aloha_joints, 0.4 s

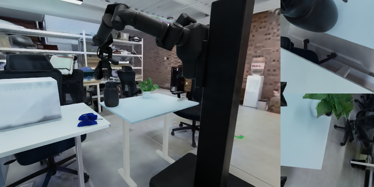R joints 25 -11 -32 -156 -2 71 42, 376 -332 220, 80 21 -56, 26 -96 2, 108. L joints 47 121 32 -79 -27 -47 -38, 491 454 226, 23 8 -97, -34 94 -1, 108. Camera -569 879 354, 78 -59 -20, -60 -80 0
[0.829, 2.120, 0.566, -1.384, -0.468, -0.826, -0.660, 1.00, 0.439, -0.196, -0.552, -2.723, -0.039, 1.231, 0.739, 1.00]

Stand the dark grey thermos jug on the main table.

[0.912, 2.269, 0.622, -1.339, -0.582, -0.843, -0.488, 1.00, 0.439, -0.196, -0.552, -2.723, -0.039, 1.231, 0.739, 1.00]
